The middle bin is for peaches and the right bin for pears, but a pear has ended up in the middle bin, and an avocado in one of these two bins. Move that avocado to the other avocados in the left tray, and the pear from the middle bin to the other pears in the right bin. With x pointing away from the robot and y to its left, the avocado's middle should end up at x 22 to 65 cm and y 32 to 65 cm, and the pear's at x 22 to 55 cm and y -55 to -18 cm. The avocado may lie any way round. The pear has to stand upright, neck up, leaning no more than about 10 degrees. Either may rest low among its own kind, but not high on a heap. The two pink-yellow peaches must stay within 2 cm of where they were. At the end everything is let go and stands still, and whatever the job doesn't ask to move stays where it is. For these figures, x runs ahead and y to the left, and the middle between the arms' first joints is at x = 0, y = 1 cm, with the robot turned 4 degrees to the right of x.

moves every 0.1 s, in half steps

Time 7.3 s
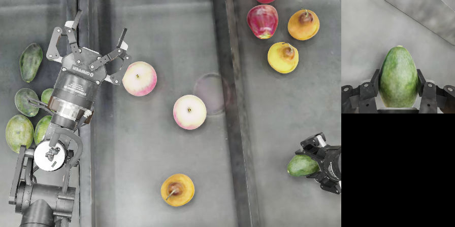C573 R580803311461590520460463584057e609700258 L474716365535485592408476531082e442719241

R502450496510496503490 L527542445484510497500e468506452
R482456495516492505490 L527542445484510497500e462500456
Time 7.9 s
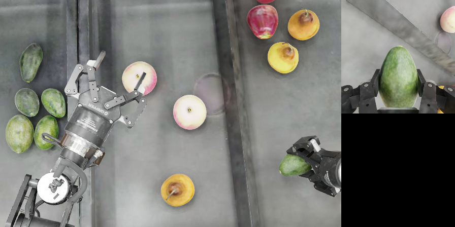C573 R572792309455584530456450574057e620695252 L483727350545499589411485544082e437721229

R454480492516490507490 L527542445484510497500e469492470
R455484488514490505490 L527542445482512499500
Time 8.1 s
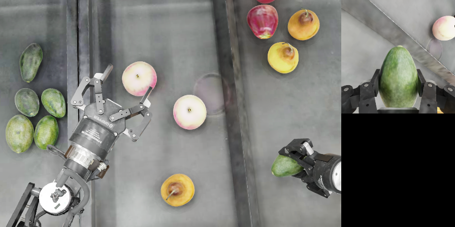C573 R567790309452581534454444569057e620696251 L486732345548503588413489548082e434720226

R452482492516492505490 L527540447484512497500
R452484492516492507490 L529540445484510497500
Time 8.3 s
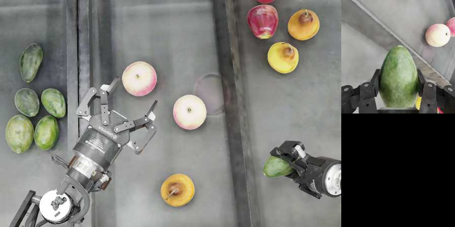C573 R561787308449577538453438563057e620696250 L490737338552509585415494553082e433719222

R450486489516490507490 L529542445482510497500
R448486489514490505490 L529540445484512497500e483492479
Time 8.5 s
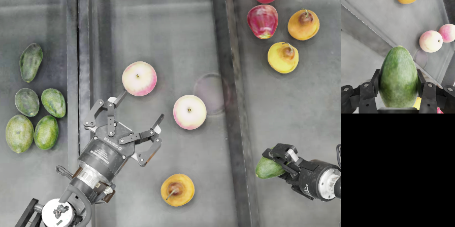C573 R556786307446574540452434557057e620697249 L493741333556513582418499557082e432719220

R446484491514492507490 L527540445484510497500e481492481
R444484493516492507490 L527540445484510497500
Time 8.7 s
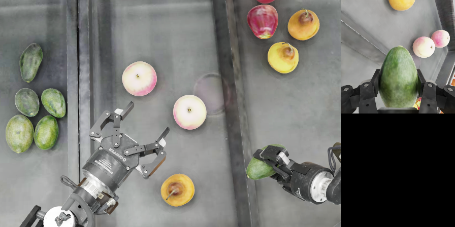C573 R551784307443570543452430552057e619698249 L496745327559517579420503560082e431718218

R446486489516490507490 L529540445484510497500
R446484489516490507490 L529542445484512497500
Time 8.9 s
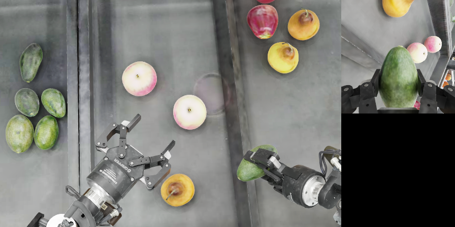C573 R546783306440566545451425546057e618700248 L500749322562520575422507563082e431718216

R448484491516492507490 L529540445482512497500
R446484491514490507490 L527542447482510497500
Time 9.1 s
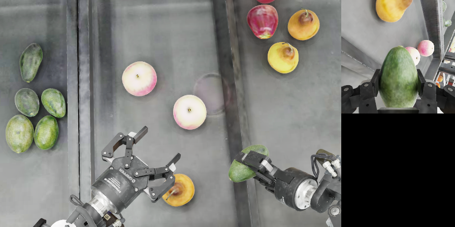C573 R541781306437563547452422540057e617701248 L503754316566524571425512565082e430717214

R444484491514490507490 L529540445484510497500
R444482493516490507490 L529542445484510497500
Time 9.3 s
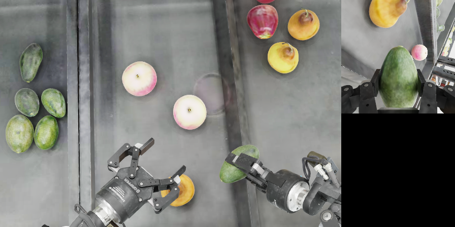C573 R535780305434558548452419533057e615703248 L506758311569528567428516567082e430717213

R450486491514492507490 L527536449484510495500
R470492494508496504490 L516524469490506497500
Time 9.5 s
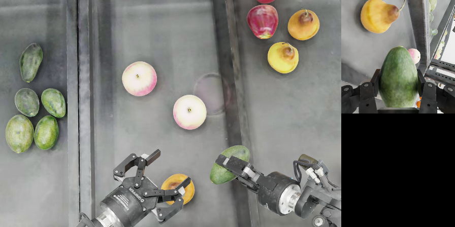C573 R531778304432555549453416528057e613704248 L508761306571530564430520569082e431717212

R476494495508496502490 L513520475492504500500
R476494497508496502490 L515520473492504498500e494498504
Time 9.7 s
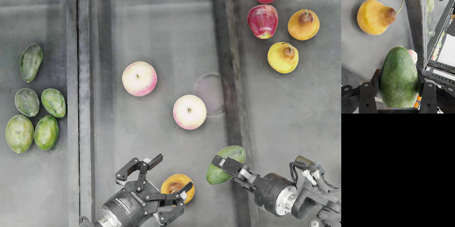C573 R528778304431553549453415525057e612705248 L510763304572531562431523569082e431717212

R474494495506496502490 L515520473492506498500e492498504
R480496497506496502490 L509516482494506500500
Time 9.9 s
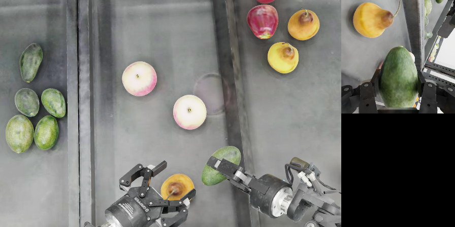C573 R526777304430551549453414522057e611706248 L511765301574532560433525570082e430717212

R484496499506498502490 L507510486
R490498499 L507510486496502500500
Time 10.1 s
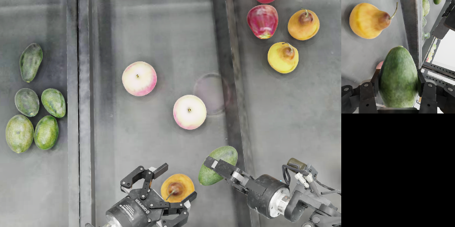C573 R525777304429550550454414520057e611706248 L512766300574533559433526570082e430717212

R490498497502498502490 L507510486
R488496497504496502490 L507510488496502500500
